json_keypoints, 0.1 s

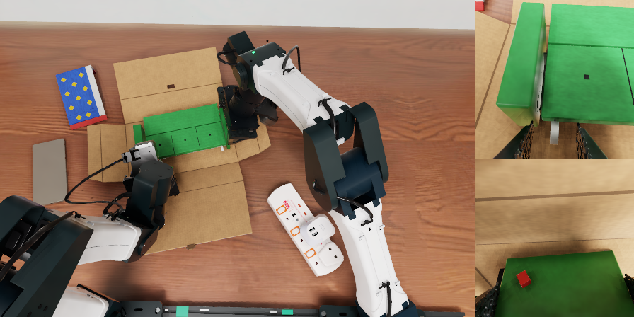R 427 35 46, -6 37 -93, -97 -24 -4, 87. L 322 203 39, 80 18 -57, 23 -97 2, 31. Camera 43 1 750, 39 1 -92, 2 -100 -1
{"right": {"points": [433.7, -8.8, 157.0, 479.1, 48.3, 47.7, 375.1, 22.4, 43.6]}, "left": {"points": [225.6, 182.0, 107.8, 327.6, 178.9, 39.8, 315.8, 228.0, 38.7]}}

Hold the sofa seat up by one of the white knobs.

{"right": {"points": [431.3, -9.9, 155.9, 456.5, 40.2, 44.8, 391.8, 26.6, 43.7]}, "left": {"points": [226.9, 181.1, 108.6, 328.9, 176.9, 40.5, 317.5, 226.6, 39.5]}}
